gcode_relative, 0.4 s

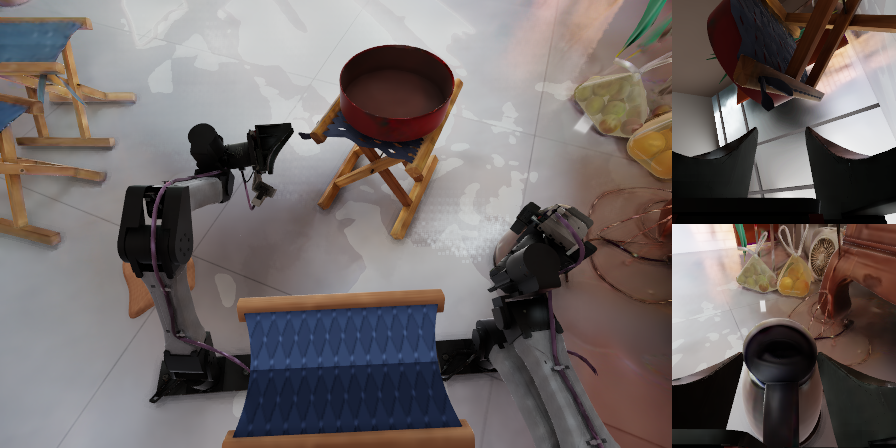R 194 -442 240, 59 -80 10, -80 -59 0, 79. L 475 100 267, 9 -99 4, 57 2 -82, 51. Camera -141 16 850, 52 -2 -85, -6 -100 -2

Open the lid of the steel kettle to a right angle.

T1 G91 G1 X0.0 Y-0.6 Z-0.6 A0.0 B0.2 C-0.3 S87.0
T2 G91 G1 X0.0 Y0.0 Z0.0 A0.0 B0.0 C0.0 S52.0
